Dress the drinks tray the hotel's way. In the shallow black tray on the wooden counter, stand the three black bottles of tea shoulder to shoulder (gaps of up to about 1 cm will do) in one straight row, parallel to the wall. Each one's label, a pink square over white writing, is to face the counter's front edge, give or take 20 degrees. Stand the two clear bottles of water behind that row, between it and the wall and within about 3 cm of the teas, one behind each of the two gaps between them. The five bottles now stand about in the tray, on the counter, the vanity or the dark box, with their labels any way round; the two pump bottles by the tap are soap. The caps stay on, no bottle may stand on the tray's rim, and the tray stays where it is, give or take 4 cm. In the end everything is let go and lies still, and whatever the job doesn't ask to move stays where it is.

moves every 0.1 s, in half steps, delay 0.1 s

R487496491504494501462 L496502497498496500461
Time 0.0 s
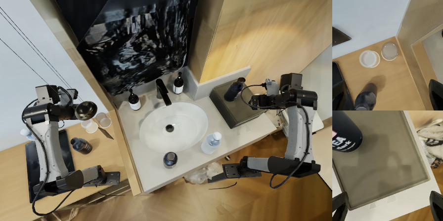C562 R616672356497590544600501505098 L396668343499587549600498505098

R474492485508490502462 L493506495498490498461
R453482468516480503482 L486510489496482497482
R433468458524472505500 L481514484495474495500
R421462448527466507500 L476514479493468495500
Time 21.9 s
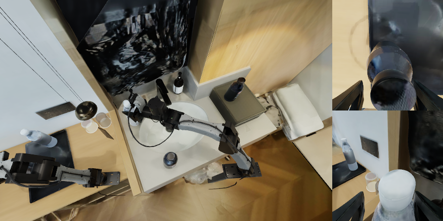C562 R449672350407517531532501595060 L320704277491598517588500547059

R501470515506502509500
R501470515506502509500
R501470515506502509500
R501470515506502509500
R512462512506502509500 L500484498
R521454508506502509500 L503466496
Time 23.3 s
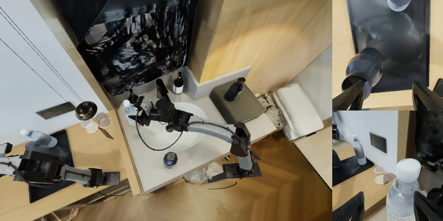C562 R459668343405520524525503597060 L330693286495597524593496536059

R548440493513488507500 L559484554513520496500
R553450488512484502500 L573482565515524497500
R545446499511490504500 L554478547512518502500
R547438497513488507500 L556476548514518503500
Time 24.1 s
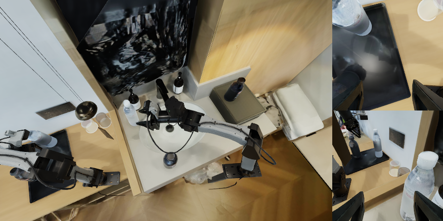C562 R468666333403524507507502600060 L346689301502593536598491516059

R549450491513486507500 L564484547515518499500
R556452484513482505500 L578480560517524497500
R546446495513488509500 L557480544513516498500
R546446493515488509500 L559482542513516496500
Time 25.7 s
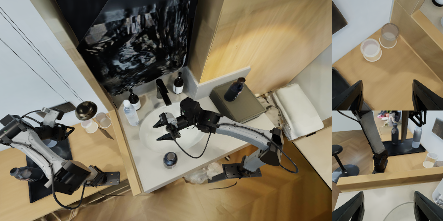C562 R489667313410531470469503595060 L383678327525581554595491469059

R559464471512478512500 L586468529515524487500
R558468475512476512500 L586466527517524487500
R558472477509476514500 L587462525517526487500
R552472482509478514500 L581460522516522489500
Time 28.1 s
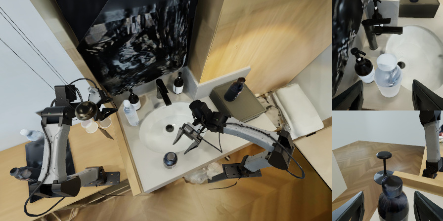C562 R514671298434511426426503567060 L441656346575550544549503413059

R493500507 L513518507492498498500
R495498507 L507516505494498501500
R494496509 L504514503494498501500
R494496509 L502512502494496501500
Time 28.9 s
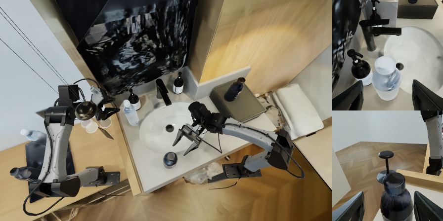C562 R514673297434511425426507567060 L443657346576549543549501413059

R494484511508504510500 L502508502
R494484511508504510500 L502508502
R496486511507502507500 L502508502
R496490509505502505500 L502508502
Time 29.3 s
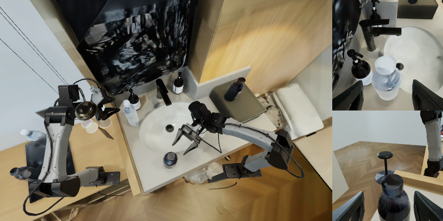C562 R513672297434511426426505567060 L443657346576549543549501413059

R496488509507502507500 L502508502
R494484511508504510500 L502506500
R494484511508502510500 L500502500
R496486509507502507500
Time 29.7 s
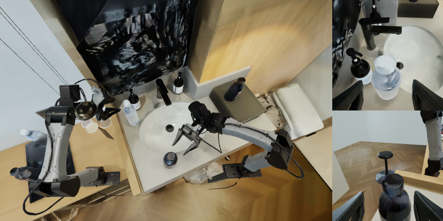C562 R513672297434511426426505567060 L443658347575550542549500413059

R496488509507502507500
R496486509509502508500
R496486509509504508500
R494484511508504510500
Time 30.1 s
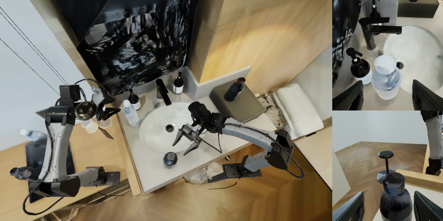C562 R514673297434511425426507566060 L443659347575550542549500413059

R494482511510504512500
R496486509507504507500
R496488509505502505500
R496490509505502505500
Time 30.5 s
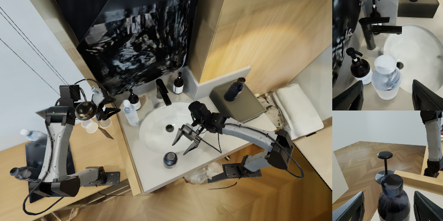C562 R513672297434511426426505567060 L443659347575550542549500413059

R496488509507502507500
R496486509509502508500
R496486509509502508500
R494484511510502510500 L505504505
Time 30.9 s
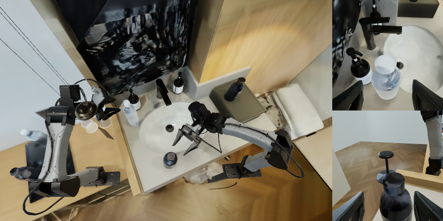C562 R514673297434511425426508566060 L443659347575550542549500413059

R491480513510504512500 L521520518
R491480513510504512500 L541538530498500502500
R494482511508504510500 L552556535494498501500
R496486509505504505500 L553558533492494500500
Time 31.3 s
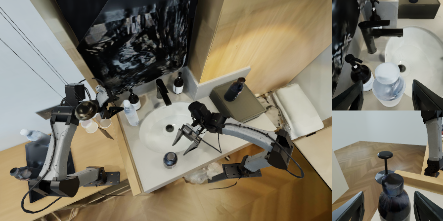C562 R513672297434511426426505567060 L448661350576549543547504412059

R496486509505504505500 L537548521490492500500
R496486509507502507500 L516530511489492502500
R496486509507502507500 L503516507492494500500
R496486509507502507500 L499508504
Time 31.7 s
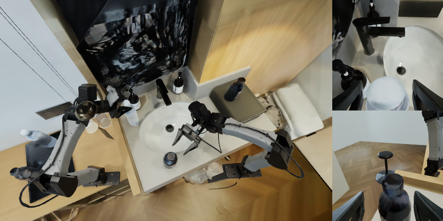C562 R513672297434511426426506567060 L454667353575550542548501413059

R496486509507502507500 L500506502
R496486509509502508500 L500506502
R496486511508502510500 L500506502
R494482511510504512500 L500506502
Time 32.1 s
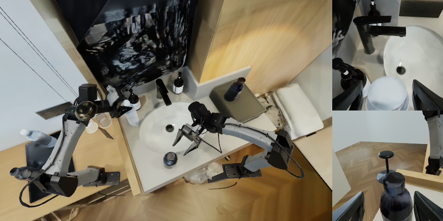C562 R514673297434511425426508566060 L454667354575550542549500413059

R493482513510504512500 L500504502
R496486509507504507500
R496488509505504505500
R496488509505502505500
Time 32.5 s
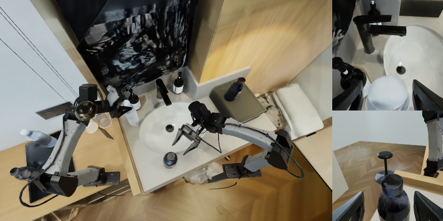C562 R513672297434511426426504567060 L454668354575551542549499413059

R498488510505502505500
R496488509507502507500
R496484511508502510500
R492488509508502510500
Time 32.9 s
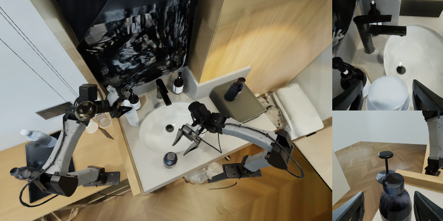C562 R513673297434511425426506567060 L454668354575551542549499413059

R485496503509502508500
R474510495509502508500
R466526485507504503500
R461540480503506496500
R461540480499508494500
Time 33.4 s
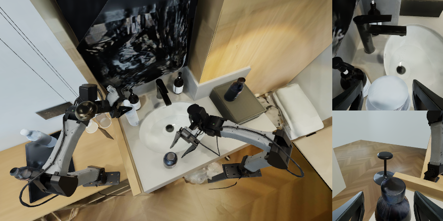C562 R510674294436510424424498565060 L454668354575551542549499413059

R463536483497510493500
R470528486495510493500
R476518495495510493500
R482508507497510493500
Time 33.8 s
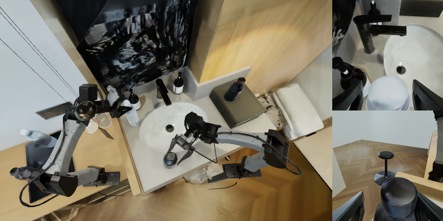C562 R506680288436510424423499564060 L454668354575551542549499413059

R486504511501510496500
R488504512502508498500
R489504512502508498500
R489502512502508500500
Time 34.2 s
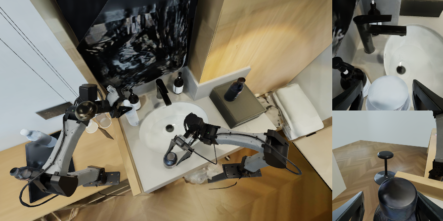C562 R505680288435510425424501565060 L454668354575551542549499413059

R489502512502508500500
R490502510502506500500
R492502511502506500500
R492502511502506500500
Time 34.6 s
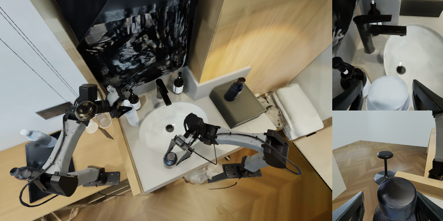C562 R505680288435510425425502566060 L454668354575551542549499413059

R492502511502506500500
R492502511502506500500
R492502511502506500500
R492502511504506501500
R492502511504506501500
R492500509
R495498507
R495496507
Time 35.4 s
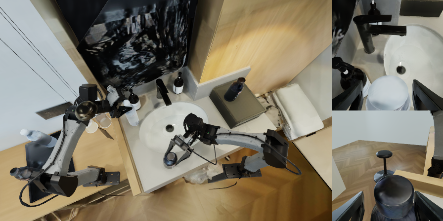C562 R505681288434511426426503567060 L454668354575551542549499413059

R495496507
R497496506
R497496506
R497494506
R497494506
R497494506
R497494506
R497486504503500507460 L503490496504500499460
R498478502502498509460 L505478495507502497460
R500482498501496504460 L505480493507502497461
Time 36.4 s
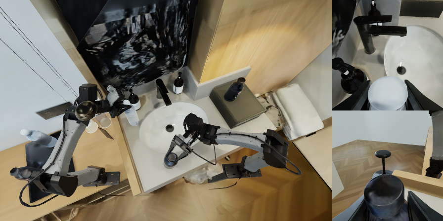C562 R504681289433511427426502568045 L454668354575550543549500413037

R502482498499496504460 L503482493505502497465
R502482498499496504460 L503482493505502497465
R502484498 L503482493505502497465
R502484498 L503482493505502497490
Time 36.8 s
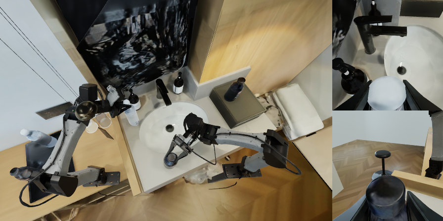C562 R504681289433511427426501568042 L454668354575550543549500413036

R502484498 L503482493505502497490
R502486498 L503482493505502497490
R502486498 L503482493505502497490
R502486498 L503482493505502497490
R502486498 L503482493505502497490
R502486498 L503482493
R502486498 L503484494
R502486498 L503484494505502497490
R502488498 L503486496
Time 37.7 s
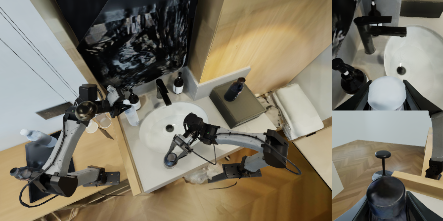C562 R504680289433511426426501567040 L454667354575550543550500413036

R502490500 L503488496
R500490500 L503490496
R500490500 L503490496
R500490502 L502490498
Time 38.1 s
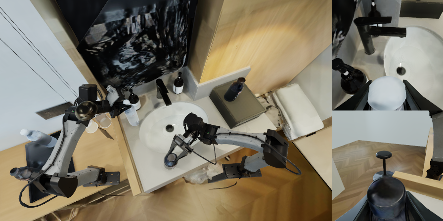C562 R504680289434510426426502567039 L454667354575550543550500413036

R500490502 L502490498
R500490500 L502490498
R500490502 L502490498
R500490502 L502490498
R500490502 L502490498
R500490502 L500490498
R500490502 L501492496
R500490502 L502492498
R500490502 L502494498
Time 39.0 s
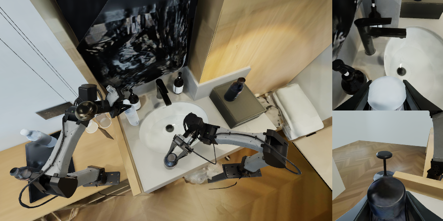C562 R504680288434510425425502566039 L454666354575549544550500413036

R500490500 L502494498
R500490500 L502494498
R500490500 L502494498
R500490500 L502494498
R500490500 L502494498
R500490500 L502494498
R500490500 L500494498
R500492500 L500496500
R500492500 L500496500
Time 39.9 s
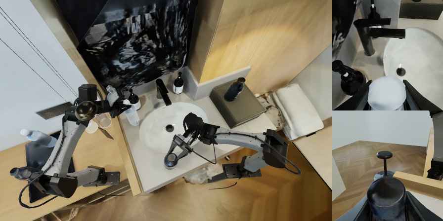C562 R504680288434510425425502566039 L455666353576549543549500413036

R500492500
R500492500
R500492500
R500492500
R500476500503500507490 L502478500506502499490
R498458500504498511490 L502462498511502496490
R495426503506502513490 L496426497515500495490
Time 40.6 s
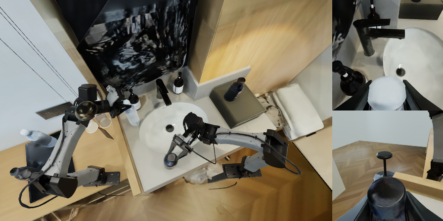C562 R504679289434510425425501566038 L455666353576549543549500413036

R495402505508506514490 L488398498517498495490
R480416519506518509490 L468396486515492497490
R467434532506528509466 L451416480511488498490
R455454542505536505466 L436440475508482500490
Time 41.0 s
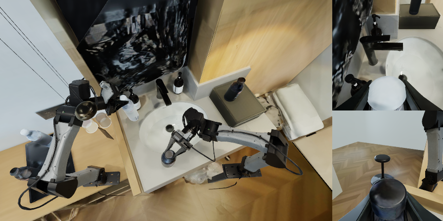C562 R501668290432509427426498568036 L453652351577543547550505414036

R450466549504540503466 L427456478506478501490
R445470552501542504490 L421464476506476501490
R442476556501544504490 L419472474504476503490
R440484558498546502490 L419486476502476502490
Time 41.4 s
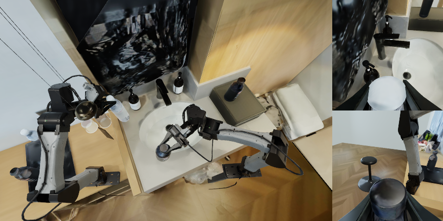C562 R495662296422508438438495578035 L440646346570543557561505421036

R440486558498546502490 L419498478501476504490
R438482555498546502490 L418506480499476504490
R441478554497546504490 L422520483497478504490
R443474554499546506490 L425532485494478501490
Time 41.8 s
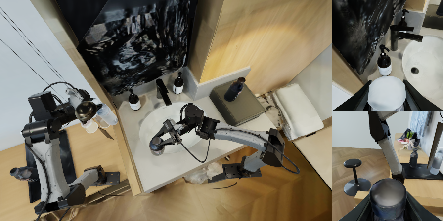C562 R487661303412508453453497588035 L426645341559544568574505433036

R446472557498546508490 L427542486492480500490
R461476545501536506490 L453540493490490498490
R461476545501536506490 L448540494492488498490
R459474545500538508490 L439538490494484497490
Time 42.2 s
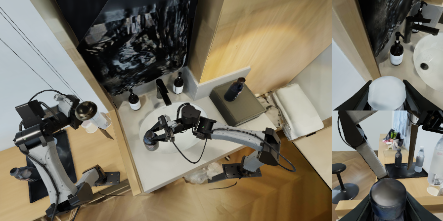C562 R481660309406507468467498595035 L415648338548546574582505444036

R454472548498542508490 L423546485493478497490
R466478540500536508490 L449536490494488497490
R467474544500538508490 L449534490497488495490
R466470550500540510490 L441536487495486493490
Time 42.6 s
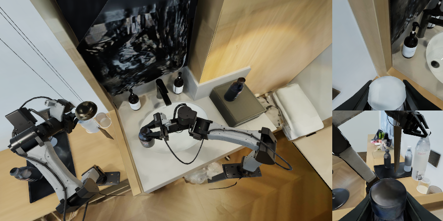C562 R475659313402507480480499598035 L404652335537548580589505455036

R459466553500544510490 L426542482493480493490
R471468543500536510490 L447534490495488493490
R473470546500538510490 L445536491496490491490
R472470548500540510490 L437540488494486487490
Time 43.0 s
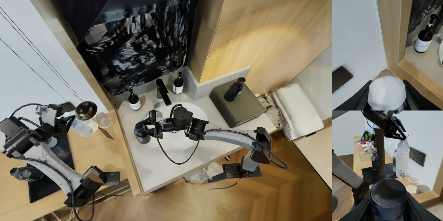C562 R470659318400506494494500600035 L394655331526549583594506467036

R467468553498544510490 L424546483495480485490
R477470542500536510490 L445538491496488487490
R481472545498538508490 L448534484498488487490
R479472547498540508490 L444534475498486487490
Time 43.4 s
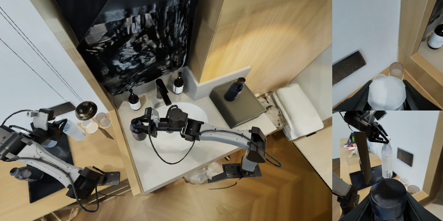C562 R465658323400506507507501600035 L384659328517551584597505478036

R474472550498544510490 L427540467498480487490
R484472540500536510490 L447536479500488488490
R488476542500538508490 L452534476500488488490
R485474546498542508490 L447532469502486488490
